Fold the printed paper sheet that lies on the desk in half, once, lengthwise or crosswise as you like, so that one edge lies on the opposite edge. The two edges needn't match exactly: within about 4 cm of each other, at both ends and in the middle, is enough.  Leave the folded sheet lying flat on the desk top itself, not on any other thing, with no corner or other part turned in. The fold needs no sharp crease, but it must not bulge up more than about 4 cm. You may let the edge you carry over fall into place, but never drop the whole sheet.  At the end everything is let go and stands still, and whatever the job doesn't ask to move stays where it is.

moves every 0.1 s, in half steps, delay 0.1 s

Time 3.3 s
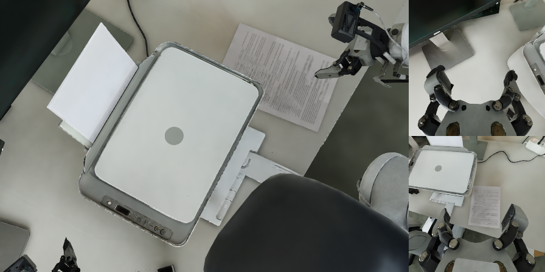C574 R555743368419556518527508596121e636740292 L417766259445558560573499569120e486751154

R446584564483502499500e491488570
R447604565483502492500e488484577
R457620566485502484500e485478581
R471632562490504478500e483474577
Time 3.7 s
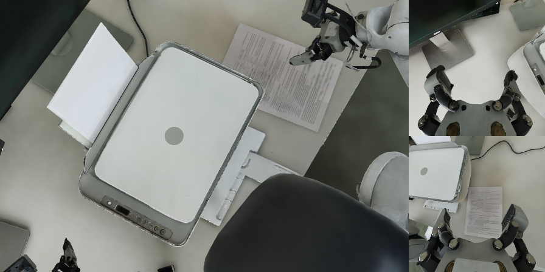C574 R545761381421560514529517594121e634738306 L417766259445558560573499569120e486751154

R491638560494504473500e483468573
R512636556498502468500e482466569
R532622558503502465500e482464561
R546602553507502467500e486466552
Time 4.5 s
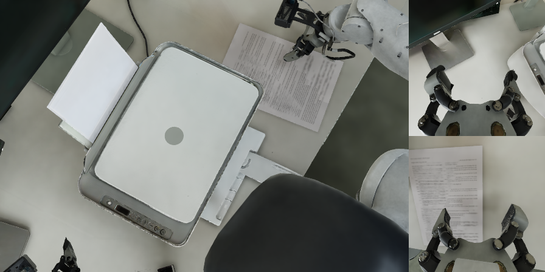C574 R554803401448584519538503593121e629727327 L417766259445558560573499569120e486751154

R505502504
hold
hold
hold
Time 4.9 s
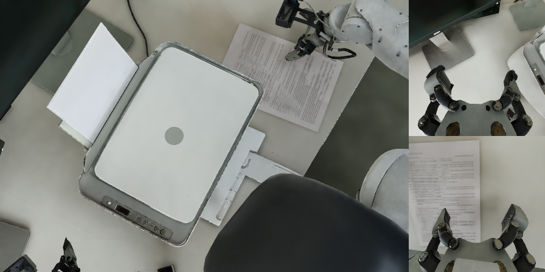C574 R555804402450585519538502592121e628726328 L417766259445558560573499569120e486751154

hold
R501504502500500496460
R501510502497500492460
R499512503496498491460
R498510504497500492460
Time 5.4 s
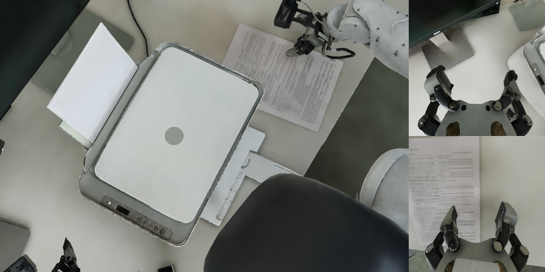C574 R556806402453587518538501593085e627726329 L417766259445558560573499569120e486751154

R498508504497500492460
R498508501496500493469
R499506503498500494485
R499506503498500494495
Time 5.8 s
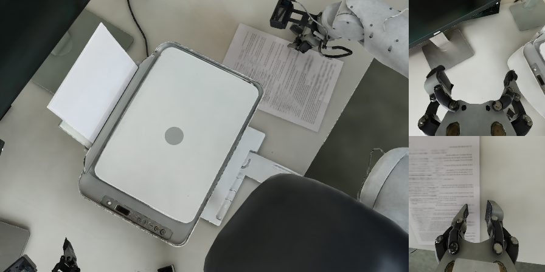C574 R555808402458589516538501593037e625725331 L417766259445558560573499569120e486751154

R499508503498500494500
R499506503
R499506503498500497500
R501508502496500493500
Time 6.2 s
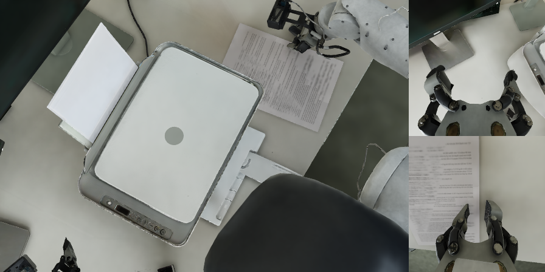C574 R556809403461591515538501593035e623726333 L417766259445558560573499569120e486751154

R498506501497500492500
R496506500498500494500
R498508501497500495500
R498508501
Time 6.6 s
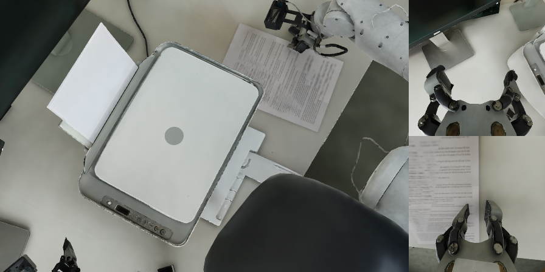C574 R556811403466593513538500593035e621726334 L417766259445558560573499569120e486751154

R496506498499500498466
R497506495500500500466
R497504495498500501478
R497504495498500501493
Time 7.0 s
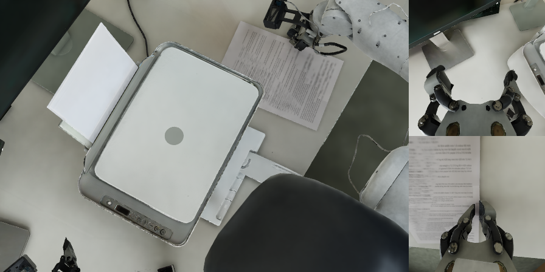C574 R556811403468594513538500593008e620727335 L417766259445558560573499569120e486751154

R497504495498500501493
R497504495498500501493
R499502498
hold
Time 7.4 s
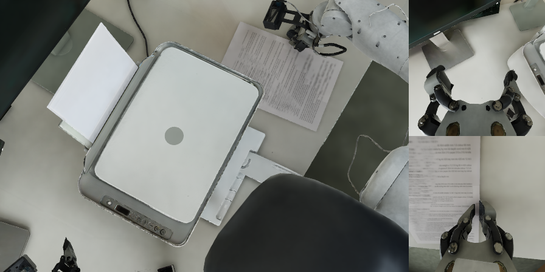C574 R556811403468594513538501593008e620727335 L417766259445558560573499569120e486751154

hold
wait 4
R502490506
R504480514
R506474520
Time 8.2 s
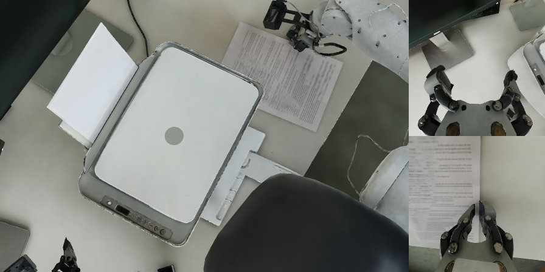C574 R556811403467594511538502593008e620727335 L417766259445558560573499569120e486751154

R509468525
R509468525
R510468527
R509468525
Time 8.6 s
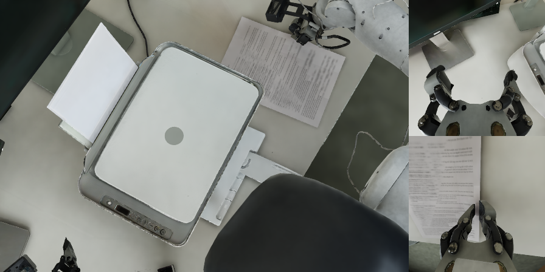C574 R557807406467594511538502593008e620725336 L417766259445558560573499569120e486751154

R509472521
R507472519
R507468519
R507464522
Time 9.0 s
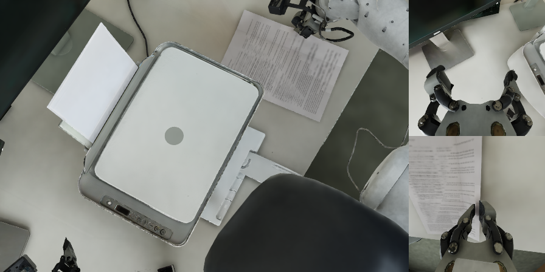C574 R558802408467594511538502593008e620723337 L417766259445558560573499569120e486751154

R509464521
R507466519
R506468517
R500470504
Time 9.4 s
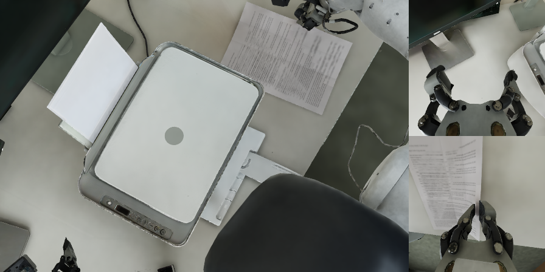C574 R559797411467594511538502593008e620721338 L417766259445558560573499569120e486751154

R497470492
R497474485
R496476483
R495476484
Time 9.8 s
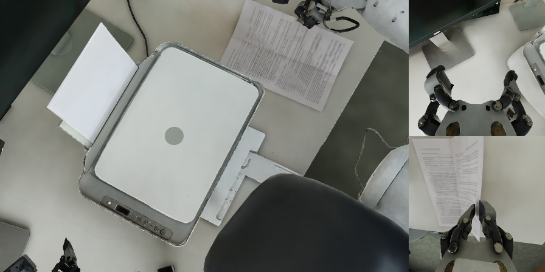C574 R558792409467594512538502592008e622718338 L417766259445558560573499569120e486751154

R497480488
R496486486
R491488479
R489490472
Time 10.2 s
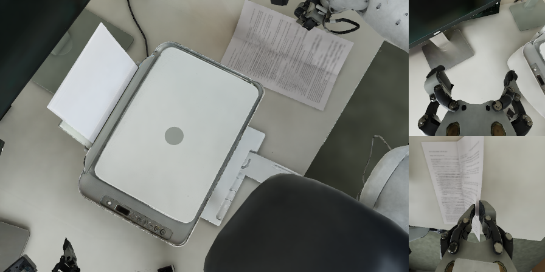C574 R557789406467594512538501593008e624718336 L417766259445558560573499569120e486751154

R489492472
R490494473
R490492473
R493494481
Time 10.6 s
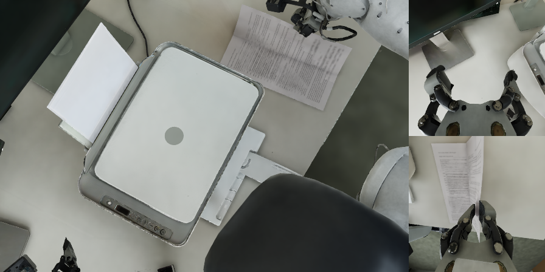C574 R555787400467594512538501593008e626720334 L417766259445558560573499569120e486751154

R493498481
R492502477
R490502470e512494492
R489502472e513490494
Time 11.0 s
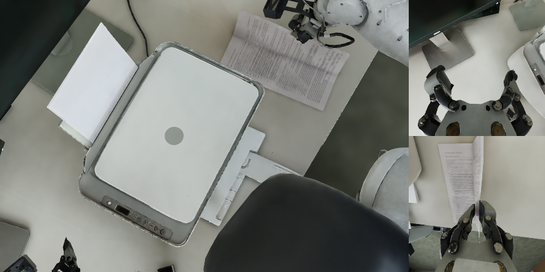C574 R553787396467594512538502592008e627721332 L417766259445558560573499569120e486751154

R492502472
R488498474
R488500474
R490506473
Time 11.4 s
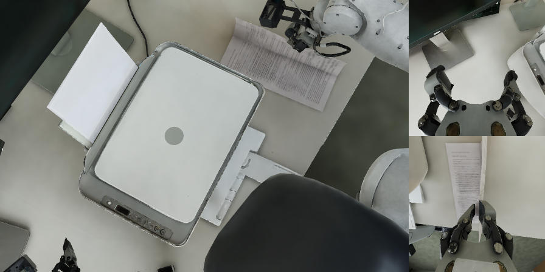C574 R551787391467594512538501593008e629721330 L417766259445558560573499569120e486751154

R491510475
R492512472e509490496
R492512472e508488497
R493510474
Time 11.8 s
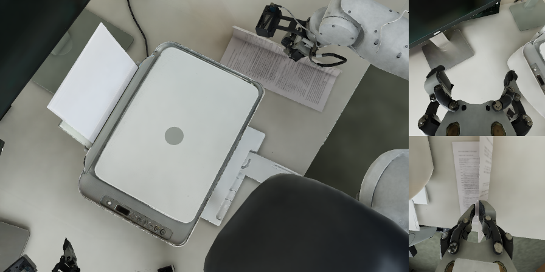C574 R549789385467594512538502592008e630721329 L417766259445558560573499569120e486751154

R490506480
R491508479
R494508483
R495510484
